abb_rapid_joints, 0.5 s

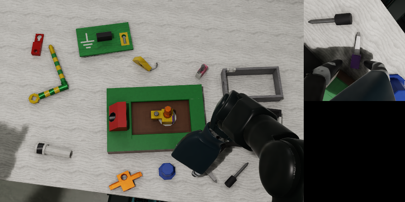R joints -104 -17 145 23 -70 -26 -63, 396 -100 29, 1 -13 -99, -76 64 -9, 39, tips -6 62 201, 1 116 198, -12 80 139, -35 88 135, -57 99 133. L joints -67 109 -78 -34 1 0 3, 345 359 225, 16 -29 -94, 96 -16 21, 49, tips -17 71 179, -7 172 173, 5 111 123, 28 117 119, 51 127 115. Camera 196 -3 1006, 33 5 -94, 14 -99 0
T_ROB_R: MoveAbsJ [-103.6,-17.5,145.1,23.1,-70.4,-25.7,-62.8], vmax, fine, tool0;
T_ROB_R: g_MoveTo 38.7;
T_ROB_R: Set_thumb [-5.7,62.4,201.2];
T_ROB_R: Set_index [0.5,116.5,198.1];
T_ROB_R: Set_middle [-12.1,80.1,138.5];
T_ROB_R: Set_ring [-34.9,88.4,134.6];
T_ROB_R: Set_little [-57.3,99.3,133.4];
T_ROB_L: MoveAbsJ [-67.0,109.1,-78.1,-34.0,1.2,0.2,2.6], vmax, fine, tool0;
T_ROB_L: g_MoveTo 49.1;
T_ROB_L: Set_thumb [-16.6,71.0,179.4];
T_ROB_L: Set_index [-7.4,172.1,173.0];
T_ROB_L: Set_middle [4.9,111.1,123.3];
T_ROB_L: Set_ring [28.0,117.3,118.8];
T_ROB_L: Set_little [51.3,127.2,115.1];

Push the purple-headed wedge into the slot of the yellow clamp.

T_ROB_R: MoveAbsJ [-102.2,-17.5,144.0,24.0,-72.0,-25.8,-62.9], vmax, fine, tool0;
T_ROB_R: g_MoveTo 34.4;
T_ROB_R: Set_thumb [-5.7,62.3,201.2];
T_ROB_L: g_MoveTo 53.0;
T_ROB_L: Set_thumb [-16.6,71.1,179.5];
T_ROB_L: Set_index [-7.4,171.8,173.0];
